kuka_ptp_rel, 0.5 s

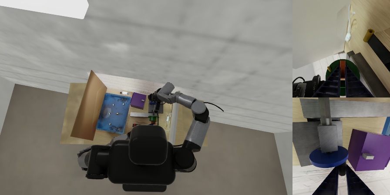R joints 93 -174 -89 -82 83 -51 -35, 433 -62 113, 0 26 -96, 2 96 26, 17. L joints -2 34 -61 -110 -49 10 133, 242 -77 88, 50 -79 -35, 1 41 -91, 11. Camera 66 -12 1362, 30 0 -95, 2 -100 1

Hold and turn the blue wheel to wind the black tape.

R: PTP_REL {A1 0.70, A2 -0.73, A3 -0.02, A4 0.85, A5 -0.01, A6 0.79, A7 -0.44}
R: GRIP(0.0)
L: GRIP(0.0)
